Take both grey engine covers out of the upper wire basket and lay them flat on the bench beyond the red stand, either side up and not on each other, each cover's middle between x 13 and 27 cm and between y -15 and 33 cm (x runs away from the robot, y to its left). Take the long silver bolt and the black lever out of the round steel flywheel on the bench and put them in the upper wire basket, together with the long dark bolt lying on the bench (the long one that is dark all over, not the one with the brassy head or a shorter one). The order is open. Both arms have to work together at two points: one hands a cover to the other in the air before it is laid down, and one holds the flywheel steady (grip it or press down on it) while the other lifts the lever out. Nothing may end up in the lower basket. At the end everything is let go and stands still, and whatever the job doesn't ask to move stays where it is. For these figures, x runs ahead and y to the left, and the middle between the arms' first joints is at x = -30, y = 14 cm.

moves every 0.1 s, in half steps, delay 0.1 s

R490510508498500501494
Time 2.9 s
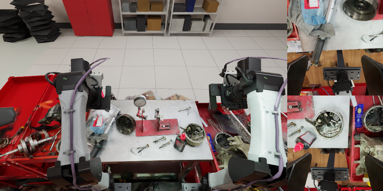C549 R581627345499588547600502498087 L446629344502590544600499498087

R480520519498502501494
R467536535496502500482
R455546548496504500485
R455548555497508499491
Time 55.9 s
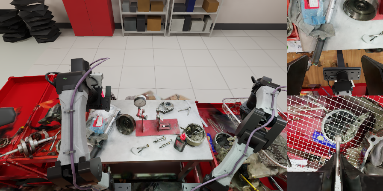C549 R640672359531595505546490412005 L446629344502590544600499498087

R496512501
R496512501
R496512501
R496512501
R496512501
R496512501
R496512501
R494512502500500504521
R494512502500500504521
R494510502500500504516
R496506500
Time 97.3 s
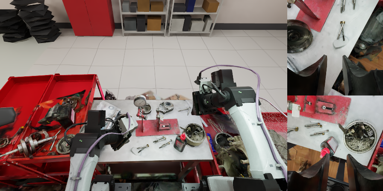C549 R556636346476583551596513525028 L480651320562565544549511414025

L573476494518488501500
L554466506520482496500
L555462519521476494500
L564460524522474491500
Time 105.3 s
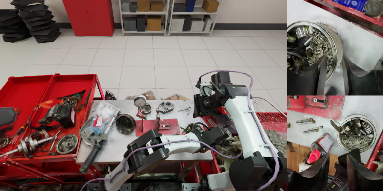C549 R563650350475589538596518521028 L579686333551572548544527414025

R527580535484494504500 L501522504
R526582526485494506500 L499518503
R523572521487494505500 L497514499
R520562513491494506500 L497512499
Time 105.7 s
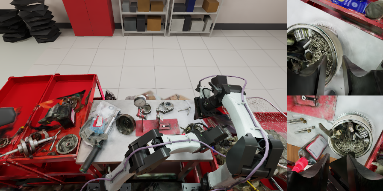C549 R568662353473592529596522519028 L579687334551571548544526414025

R514554509493494505500 L496512500
R512550502493496505500 L496512500
R510544504495496504500 L496512500
R508540503495496504500 L495512498
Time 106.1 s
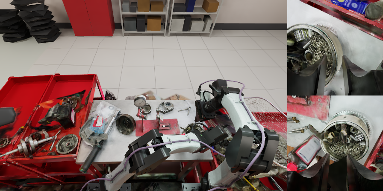C549 R571669353472592525595524518028 L580687334551571548544526414025

R505534502495496504500 L495512498
R503532503495496504500 L496512500
R503530501495496504500 L496512500
R504532499495498504500 L496512500
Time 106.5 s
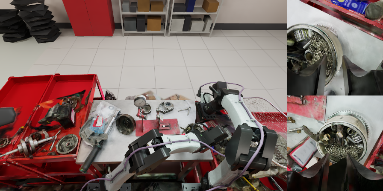C549 R572672353471593524595525518028 L580687334551571548544526414025

R504532499495498504500 L495512498
R502526499495498504500 L495512498
R500520500495496504500 L495512498
R498516501497496503500 L495512498
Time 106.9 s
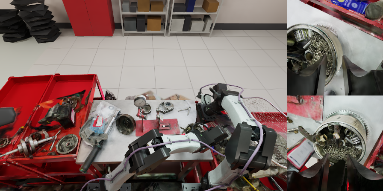C549 R573674353470593523595526518028 L580687334551571548544526414025

R497514499 L495512498
R497514499 L495512498
R497514499 L495512498
R497514499 L495510498
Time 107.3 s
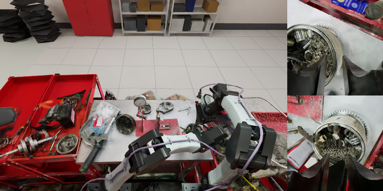C549 R573674353470593523595526519028 L579688334551571548543527414025

R497512499 L496506500
R497512499 L497504499
R497512499
R497512499
R497512499
R497512499
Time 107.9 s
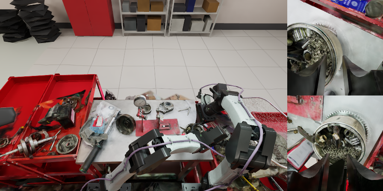C549 R573675353470593523595526519028 L579688334551572548543527414025

R497508499
R497506499
hold
hold
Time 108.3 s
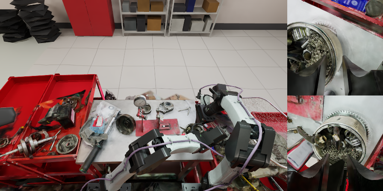C549 R573676353469592522594527519028 L579689334551572548543527414025

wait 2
R495514498 L500500500500498500475
R492526497498502501500 L500502500500498500475
R490536496 L500502500500498500488
R489532500500504500500 L498502501500498500488
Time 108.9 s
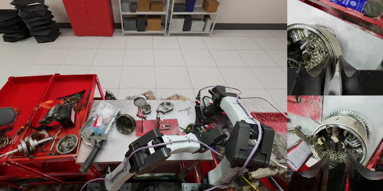C549 R573679352469593521594528519028 L579689333551572547543526413013

R491528506502506499500 L498502501500498500488
R490520508504506499500
R490516508504506499500
R490514506
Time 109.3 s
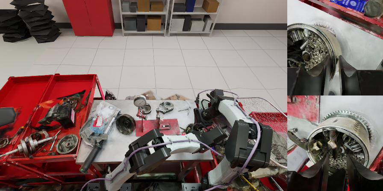C549 R572684351469593521594528517028 L579689333551572547543526413013

R491512506
R491512506
R491510506
R493504505
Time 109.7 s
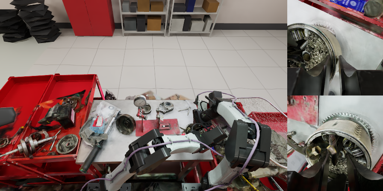C549 R571687351469592522595528517028 L579689333551572547543526413013

R495500504
R495498504
R496498501
R496498501
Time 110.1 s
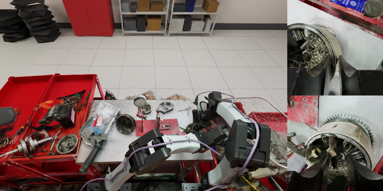C549 R571687352469592523595528517028 L579689333551572547543526413013

R496498501
R496498500
R496498500
R496498500
R496498501
R496498501
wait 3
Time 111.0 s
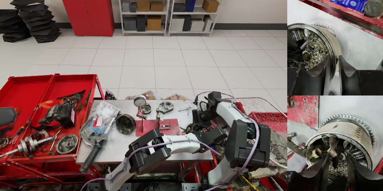C549 R571687352469592523595528516028 L579689333551572547543526413013

R498498501499502498472
R500500500499502496472
R503500501501502497486
R504500500500502496486
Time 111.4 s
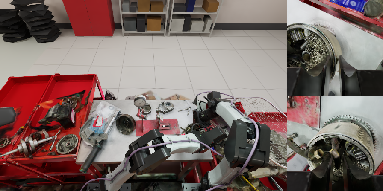C549 R570687352469592523595528516014 L579689333551572547543526413013

R504500500500500496486
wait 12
R503484501
R503466501
R508428503
